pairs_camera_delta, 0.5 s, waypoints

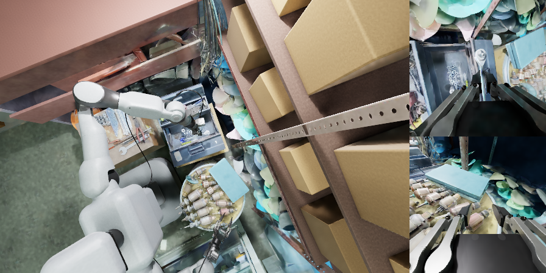R 139 478 1097, 48 -65 59, 86 48 -18, 49. L -24 -15 1127, 36 36 86, 24 85 -47, 8. Camera 1230, 0 -8 -100

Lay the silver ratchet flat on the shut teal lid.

R: position x=+0 y=+0 z=+0 rotation rx=+0.0 ry=+0.0 rz=+0.1 grip=+1 | L: position x=+108 y=+164 z=-27 rotation rx=+0.7 ry=+2.8 rz=+18.7 grip=-8
